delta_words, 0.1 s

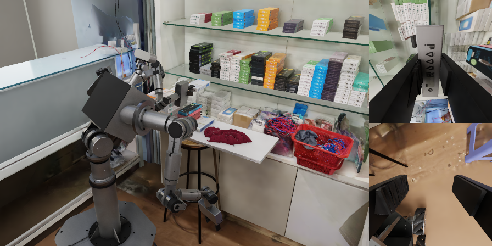R 165 1293 1300, 19 97 17, 61 2 -79, 72. L 47 665 1834, 54 4 84, -7 100 -1, 22. Base. Camera 928, 0 44 90, 100 0 0

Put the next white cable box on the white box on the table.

L right 19 down 58 near 31 tipnear 1 tipleft 1 close 4 B500500500
